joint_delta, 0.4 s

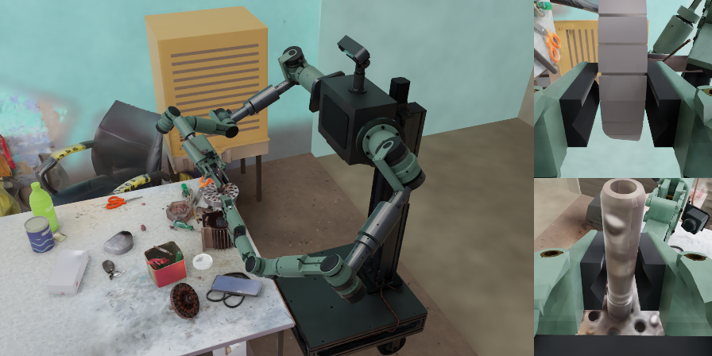R joints 157 -85 -88 -52 77 110 -70, 563 -5 305, -33 79 -51, 92 38 0, 16. L joints 34 55 1 -78 -26 -45 -125, 570 40 239, 0 -100 1, -1 1 100, 27. Torso joints 643. Base. Camera 912 1462 1343, -28 -78 -56, -94 34 0

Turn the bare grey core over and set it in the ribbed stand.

R500500500500501500501520 L500500500499501502501473 B500500500
